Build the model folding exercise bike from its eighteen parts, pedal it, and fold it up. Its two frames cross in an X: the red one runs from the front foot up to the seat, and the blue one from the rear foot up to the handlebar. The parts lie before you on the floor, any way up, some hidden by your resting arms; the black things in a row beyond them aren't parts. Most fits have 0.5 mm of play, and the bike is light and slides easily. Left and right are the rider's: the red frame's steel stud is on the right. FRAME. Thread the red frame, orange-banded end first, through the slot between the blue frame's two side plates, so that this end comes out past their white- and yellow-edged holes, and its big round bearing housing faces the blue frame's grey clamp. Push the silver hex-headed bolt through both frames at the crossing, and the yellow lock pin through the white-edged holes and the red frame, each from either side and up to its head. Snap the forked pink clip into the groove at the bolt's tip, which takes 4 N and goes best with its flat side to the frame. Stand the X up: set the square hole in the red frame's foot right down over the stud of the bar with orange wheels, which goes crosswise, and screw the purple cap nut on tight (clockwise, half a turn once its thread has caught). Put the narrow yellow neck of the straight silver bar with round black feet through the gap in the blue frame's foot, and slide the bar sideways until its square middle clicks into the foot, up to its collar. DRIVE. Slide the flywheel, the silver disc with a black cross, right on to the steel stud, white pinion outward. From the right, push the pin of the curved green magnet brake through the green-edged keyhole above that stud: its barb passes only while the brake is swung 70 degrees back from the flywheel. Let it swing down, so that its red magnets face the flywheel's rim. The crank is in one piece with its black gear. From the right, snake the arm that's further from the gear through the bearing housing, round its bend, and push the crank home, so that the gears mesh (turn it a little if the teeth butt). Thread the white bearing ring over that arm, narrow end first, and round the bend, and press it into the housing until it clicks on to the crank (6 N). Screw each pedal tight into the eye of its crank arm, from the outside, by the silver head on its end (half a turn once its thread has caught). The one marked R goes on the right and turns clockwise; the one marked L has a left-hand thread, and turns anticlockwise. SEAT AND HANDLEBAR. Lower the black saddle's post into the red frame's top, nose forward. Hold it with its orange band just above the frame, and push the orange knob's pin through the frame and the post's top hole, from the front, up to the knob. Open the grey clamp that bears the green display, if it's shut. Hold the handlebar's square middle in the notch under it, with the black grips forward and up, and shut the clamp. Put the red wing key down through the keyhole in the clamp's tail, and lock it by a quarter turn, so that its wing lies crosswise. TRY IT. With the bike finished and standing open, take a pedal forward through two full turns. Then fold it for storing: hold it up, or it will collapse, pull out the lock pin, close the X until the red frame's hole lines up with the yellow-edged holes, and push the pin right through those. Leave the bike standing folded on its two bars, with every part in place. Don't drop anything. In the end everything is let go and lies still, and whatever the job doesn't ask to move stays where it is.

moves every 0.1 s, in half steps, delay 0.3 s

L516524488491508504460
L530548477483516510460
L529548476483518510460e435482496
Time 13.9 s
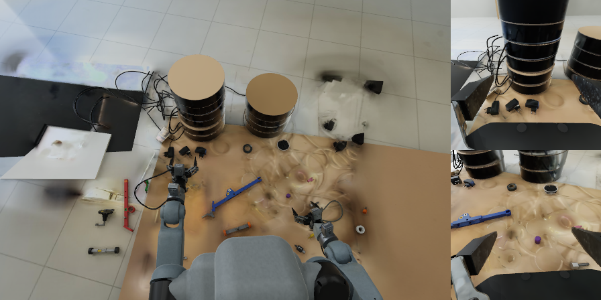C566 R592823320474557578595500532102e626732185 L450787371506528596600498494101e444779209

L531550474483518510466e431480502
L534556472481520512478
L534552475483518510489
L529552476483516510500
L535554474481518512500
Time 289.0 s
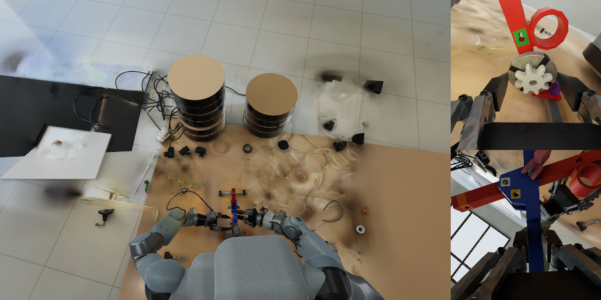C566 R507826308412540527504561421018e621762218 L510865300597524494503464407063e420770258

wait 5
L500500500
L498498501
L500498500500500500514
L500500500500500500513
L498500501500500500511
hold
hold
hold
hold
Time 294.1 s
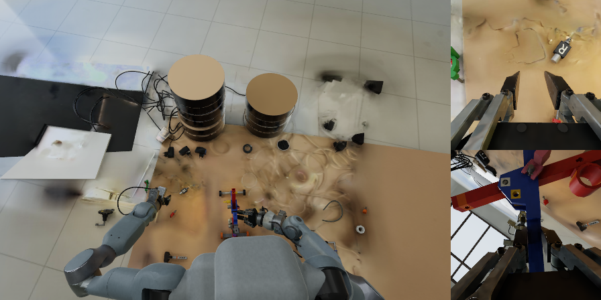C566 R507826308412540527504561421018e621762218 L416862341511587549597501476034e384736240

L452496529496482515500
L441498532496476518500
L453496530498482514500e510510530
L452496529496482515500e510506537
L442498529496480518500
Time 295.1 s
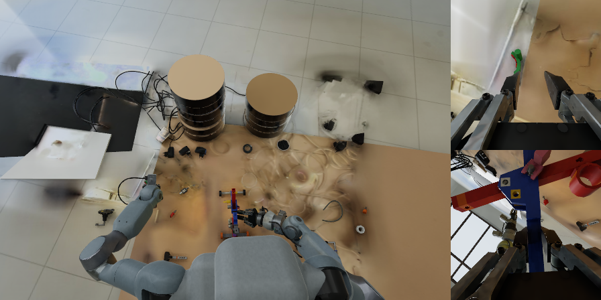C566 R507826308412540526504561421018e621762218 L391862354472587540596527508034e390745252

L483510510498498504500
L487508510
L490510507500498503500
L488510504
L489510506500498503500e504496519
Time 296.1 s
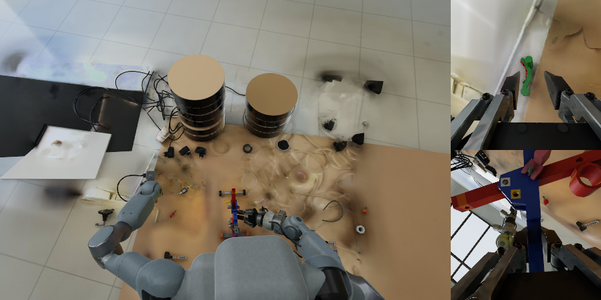C566 R507826308412540526504561421018e621762218 L384867358466586538594532512034e394746261

L492506506500498490491
L485510514500498480491
L474518515500498487494
L470520513
L484524509499498498500
L492520509
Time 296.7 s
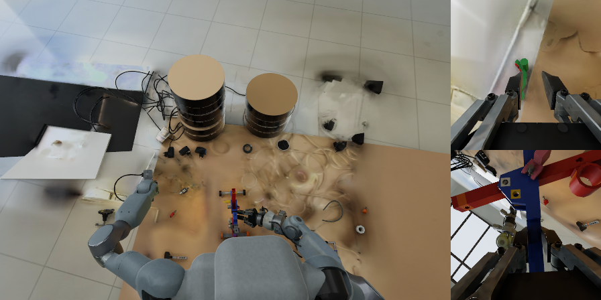C566 R507826308412540526504561421018e621762218 L384869360474589538596523513026e394746262

L488514507e508498521
L491514504e507496520
L494510505
L495512504
L495512506
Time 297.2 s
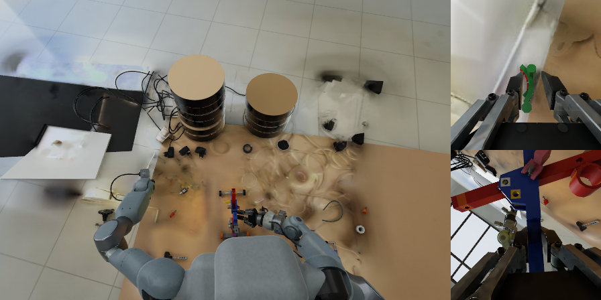C566 R507826308412540526504561421018e621762218 L380874362475589537597521514025e397747266

L495510504
L495506504
hold
hold
L500498500500500500474
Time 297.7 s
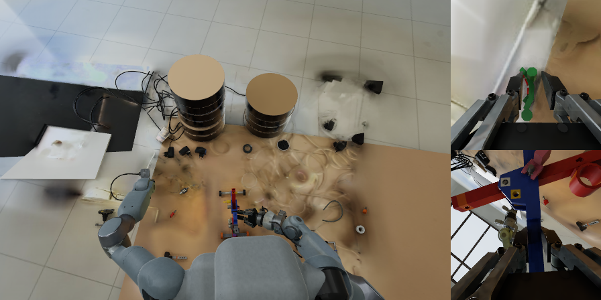C566 R507826308412540526504561421018e621762218 L380877363475589537597522514025e399748269

L500498500500502500474
L500500500500502500484
L500500500500500500488
L500500500500500500488
L498498501500500500488
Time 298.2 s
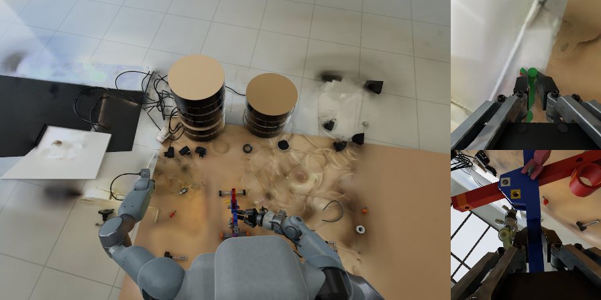C566 R507826308412540526504561421018e621762218 L380877363475589537597522513012e399748268

L498498501
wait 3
L499452498
L499406498
L529416498506498488490
L567452490508496474490
L562482479503498478490
L553490478504496479490
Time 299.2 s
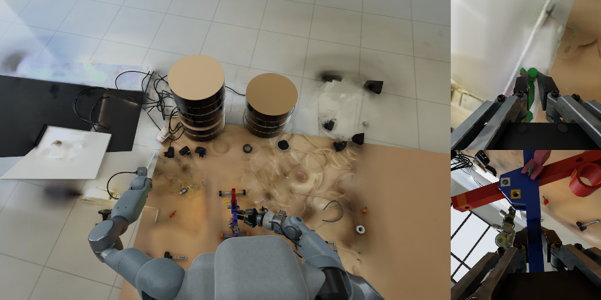C566 R507826308412540526504561421018e621762218 L378866363475590537597521515012e394742265

L565494476507494472490e480478477
L556498475505496476490e484480482
L552498473503496478490
L565496474505494474490
L552500473503496478490
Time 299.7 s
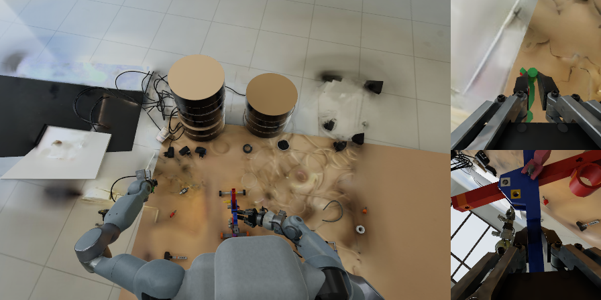C566 R507826308412540526504561421018e621762218 L394862358494591541598498520012e387737257

L555498474505496476490
L561496474505494474490
L552500473503494478490
L554498475505494476490
L560496473505494474490
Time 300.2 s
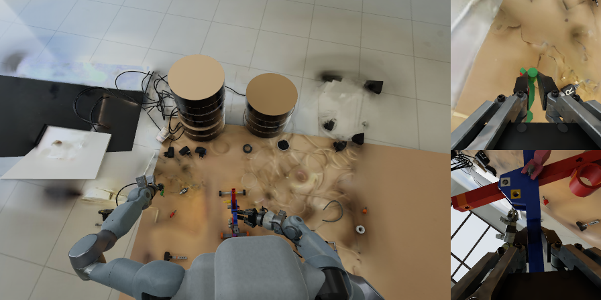C566 R507826308412540526504561421018e621762218 L409861352512589545594475524012e385735252

L551500472503496478490
L552500473503494478490
L560496473505492474490
L552498473505496476490
L552500473503496478490
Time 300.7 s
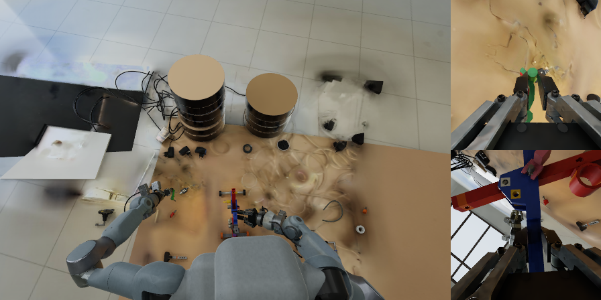C566 R507826308412540526504561421018e621762218 L424861346529582549585454527012e384735247

L558498474504492472490
L555500474504494475490
L556502471503496478490
L561498474505494474490
L554502475503494478490
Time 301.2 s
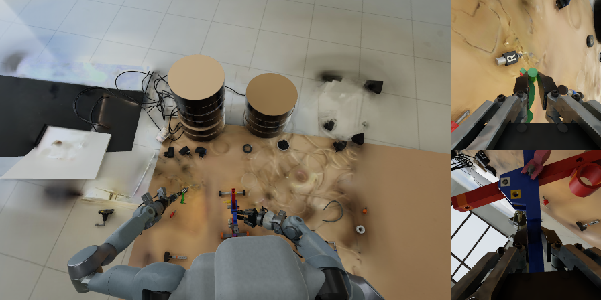C566 R507826308412540526504561421018e621762218 L438859340544571555570435529012e384737243

L551504472503494478490
L560498473504492472490
L552504473503494478490
L552504473503494478490
L558498474504492472490
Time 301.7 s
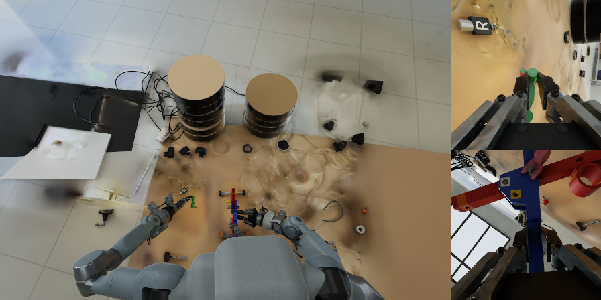C566 R507826308412540526504561421018e621762218 L453858335556557560552419528012e387743240

L552502473503494478490
L550504473503494478490
L556500475505494474490
L552504473503494478490
L551504472502494476490
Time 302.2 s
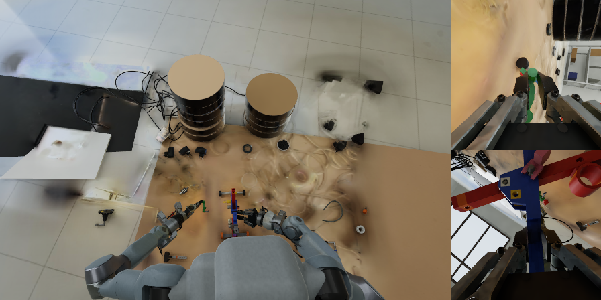C566 R507826308412540526504561421018e621762218 L468857329563541566531409527012e393751236

L554502472504494475490
L551504474503494478490
L541506482500496487490
L534506489500498493490
L532502496
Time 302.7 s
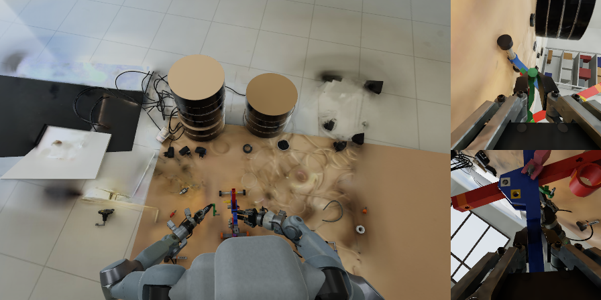C566 R507826308412540526504561421018e621762218 L483856323567523571508403523012e401761234

L526502495499498496490
L522502493
L519502496
L518500497500500497490
L518498497
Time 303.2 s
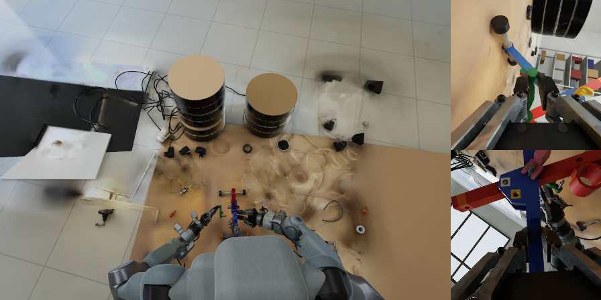C566 R507826308412540526504561421018e621762218 L491856322567518572502403523012e407765233

L516502495
L515502496500500497490
L510502497
L505502496
hold
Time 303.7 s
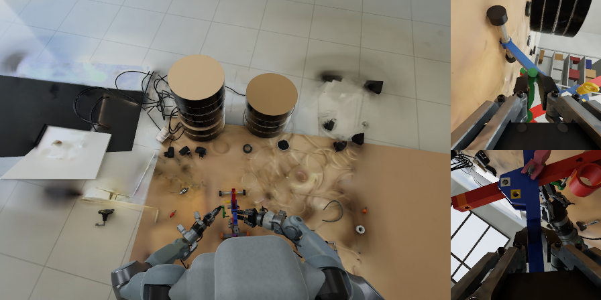C566 R507826308412540526504561421018e621762218 L495856321567517572500403523012e408767232

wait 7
L502500499
L504500499
L504500499500498500490
L504500499
L504500499500498497490
L504500502
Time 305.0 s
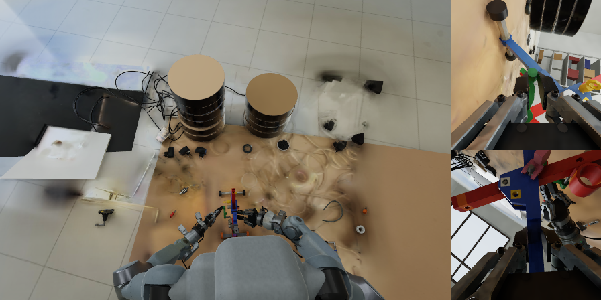C566 R507826308412540526504561421018e621762218 L496857321567516572499403523012e410768232

L503502500
L500502500
L503502500
L504502502
L502502503
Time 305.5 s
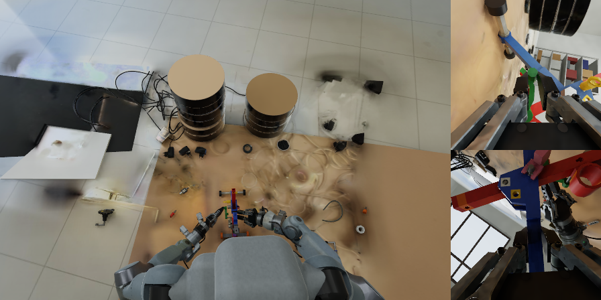C566 R507826308412540526504561421018e621762218 L498856320567515573497403523012e411768232

L502502503
L504500502
L504500502
L507498502
L507498502
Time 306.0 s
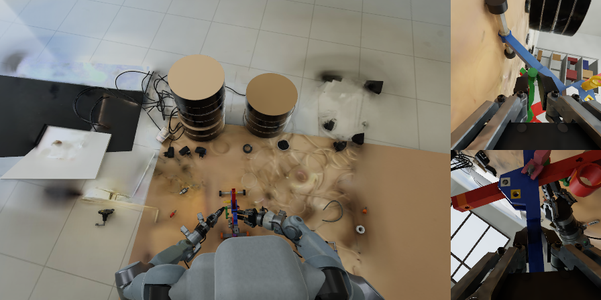C566 R507826308412540526504561421018e621762218 L498857320567515573497403523012e411769232

L508498501
L508498501
L507498502
hold
hold
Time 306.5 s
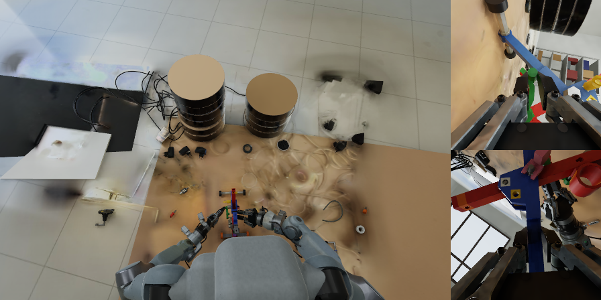C566 R507826308412540526504561421018e621762218 L499857320567515573497403523012e412769232

hold
L508498501
L516498501
L518498501
L516498501
L511500502
L511500502
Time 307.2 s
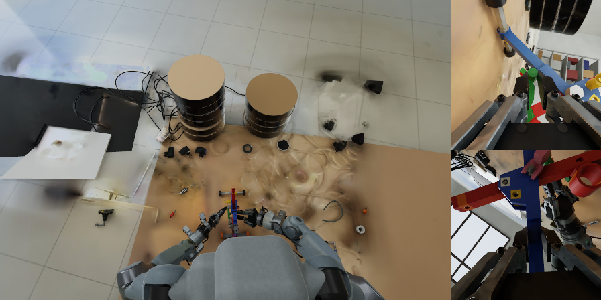C566 R507826308412540526504561421018e621762218 L502857320567515573497403523012e413770232

L513500500
L508500501
L506500501
L504500499
L504500499
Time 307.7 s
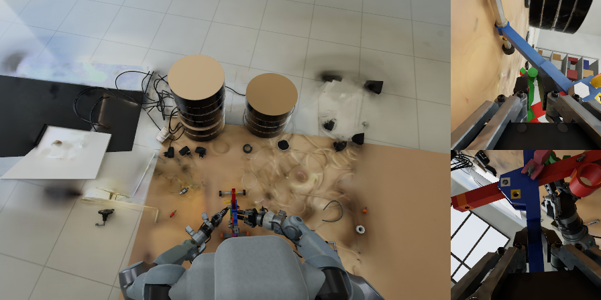C566 R507826308412540526504561421018e621762218 L504857321567515573497403523012e414770232

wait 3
L503508498484498499490
L503516498469498498490
L501516494463502498490
L500514493462502499490
L500514490462500499490
L500512490463500498490
L500512490463502498490
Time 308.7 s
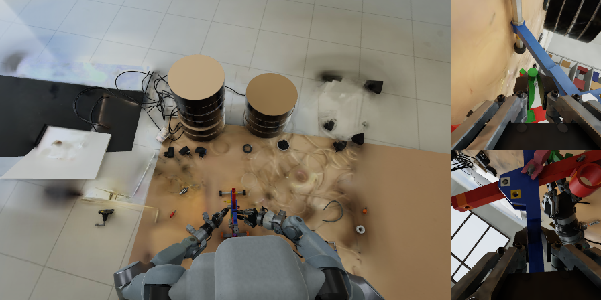C566 R507826308412540527503561421018e621762218 L505860320566530569496410543012e410768232

L500512490463502498490
L500510487463500498490
L500510487463500498490
L500504493480502497490e504504485
L499502496483502498490e509508478
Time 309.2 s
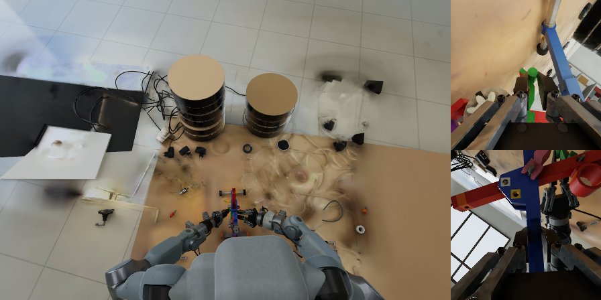C566 R507826308412540527504561421018e621762218 L505864317567551554495431572012e405764233

L497506490473498498490
L500504493477498500490
L500504493477500500490e515512486
L500506490470500497490e522518483
L500504493478498497490
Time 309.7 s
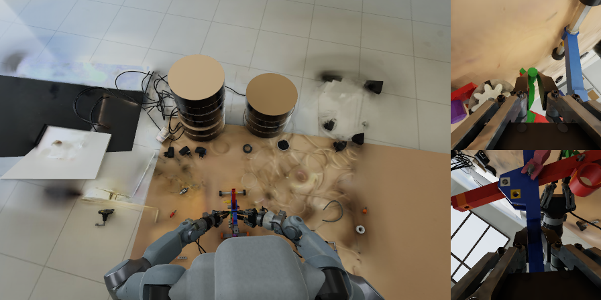C566 R507826308412540526504561421018e621762218 L505867314567562540495450586012e405764232

L499500498492498499490
Le506504491
Le506504491
hold
hold
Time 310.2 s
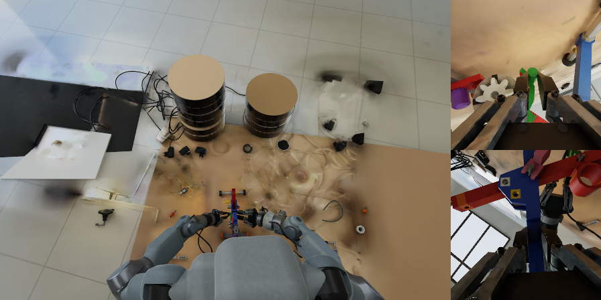C566 R507826308412540526504561421018e621762218 L505868312568567530495464593012e408766231

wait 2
L502500499
L502500499500500500522e512508483
L500500500500500500522e514508485
L498500501500498500518
L496502501498500501505
hold
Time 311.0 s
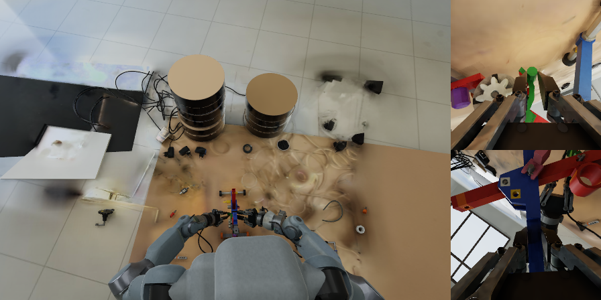C566 R507826308412540526504561421018e621762218 L506868312568567530495464593021e410767229

L497502502
L497502502
L479486496
L463468488
L452460483501500502494e478476451
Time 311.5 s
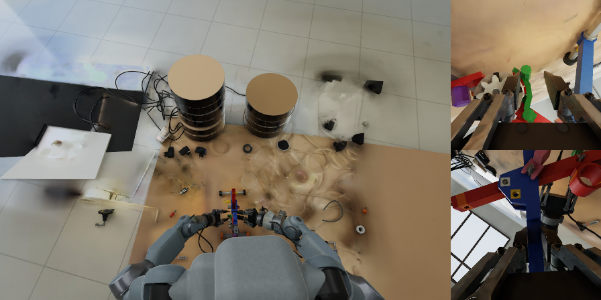C566 R507826308412540526504561421018e621762218 L506868312568567529495465594032e410767227

L453460480501500502494e487480442
L472476489
L486492498
L496500501
L494502499
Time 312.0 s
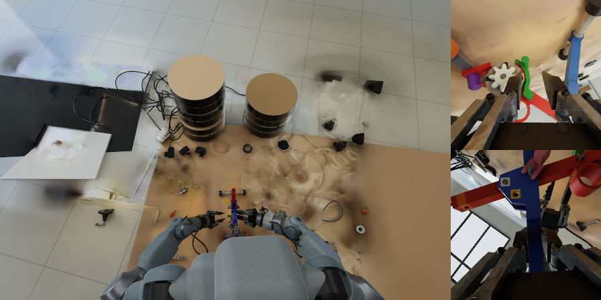C566 R507826308412540526504561421018e621762218 L499860309568567529495465593028e406764220

L494502499
L494502499
L494502499
L494502499
L494502499
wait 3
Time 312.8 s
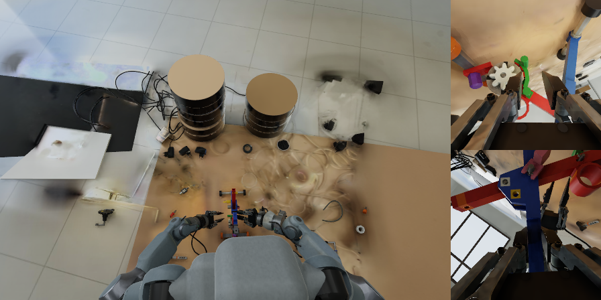C566 R507826308412540526504561421018e621762218 L498859309568567529494465593027e406763219

hold
L479508508502498503500e499498498
L418526537508496514500e495496496
L329548569514490529500e490490493
L243556588520486543500e484484492
L177550583520484553500e480480487
L289526546510488533500e488488494
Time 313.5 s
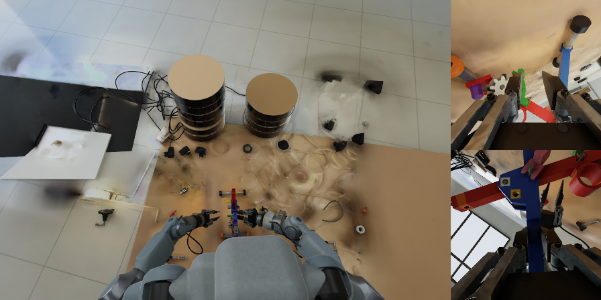C566 R507826308412540526504561421018e621762218 L487862313563570533496460592027e405762219

L268514527506486535500e487486492
L187504510506488548500e484482489
L254498505504486535500e485484494
L262482484501486532500e487484492
L222472449497488540500e487482490
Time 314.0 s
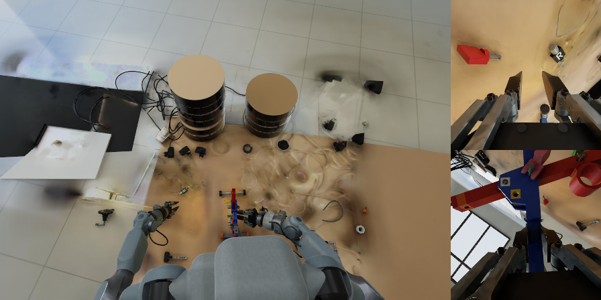C566 R507826308412540526504561421018e621762218 L422871327530583547506449586027e401758217

L284474459497486530500e488484494
L320468450497486522500e489486496
L314466429494488525500e491488494
L307460420492484523500e488484494
L390472450497490512500e493490498
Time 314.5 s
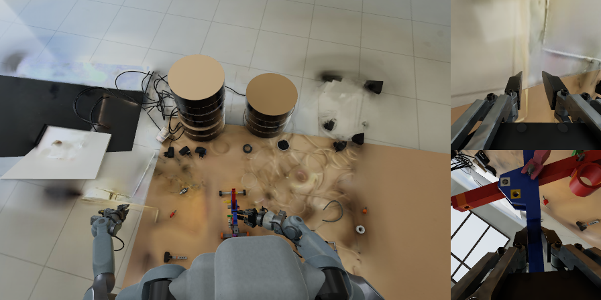C566 R507826308412540526504561421018e621762218 L360865321499588548513452587027e397753215

L459490478e499496498
L494500495
hold
hold
hold
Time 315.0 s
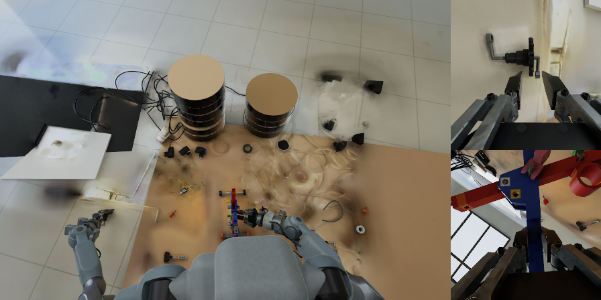C566 R507826308412540526504561421018e621762218 L331859308484588544513458590027e396751213

L511492494501496512500
L520484490501490524500
L537482490502488526500
L540478497504490525500
L522492506502494516500
L510510513502498506500
L497514512
